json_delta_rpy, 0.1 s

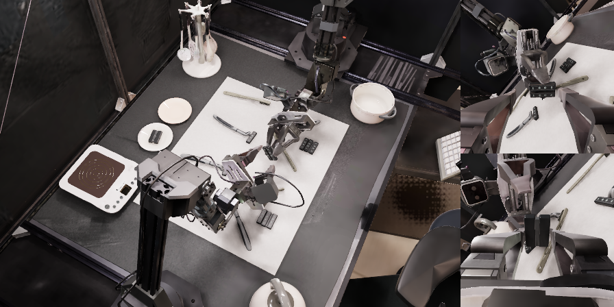R -40 -7 82, 11 98 -14, 69 -18 -70, 27. L -36 31 99, -9 -99 -14, -65 17 -74, 55. Camera -244 589 989, 27 -49 -83, -88 -48 0

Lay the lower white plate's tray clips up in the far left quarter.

{"right": {"grip": 0.00}, "left": {"position": {"x": -0.2, "y": -3.6, "z": -1.4}, "rotation": {"roll": 0.1, "pitch": -0.2, "yaw": 0.0}, "grip": 1.00}}
